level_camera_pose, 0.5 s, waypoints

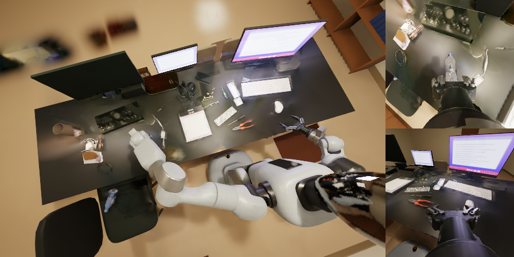R 684 965 266, -45 57 69, 84 -1 55, 102. L -353 1007 98, -25 97 7, 67 12 73, 79. Camera 1112, 0 98 20, 100 0 0
R671741316455557569584499555102 L412752275475597507567512573079

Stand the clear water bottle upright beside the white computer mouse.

L406766274479596517562500578083
